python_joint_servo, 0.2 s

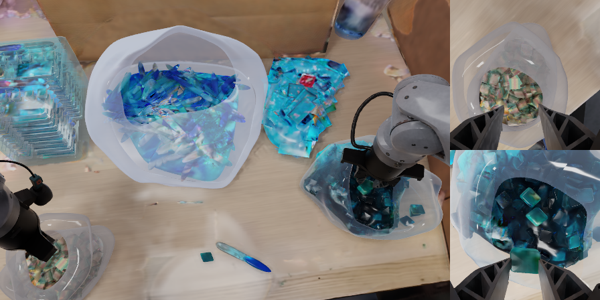R joints 19 -21 -46 -102 162 32 -58, 354 -340 131, -2 -3 -100, -41 -91 3, 21. L joints -53 -61 93 -119 -111 27 -10, 307 279 175, 0 0 -100, -68 -73 0, 30. Camera 97 -15 843, 46 -7 -88, -14 -99 0
right.servo_j([0.331, -0.359, -0.797, -1.786, 2.829, 0.551, -1.009])
right.gripper.move(0.021)
left.servo_j([-0.932, -1.066, 1.621, -2.082, -1.929, 0.465, -0.175])
left.gripper.move(0.030)

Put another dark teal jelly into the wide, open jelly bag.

right.servo_j([0.391, -0.300, -0.845, -1.776, 2.831, 0.557, -0.987])
right.gripper.move(0.020)
left.gripper.move(0.029)
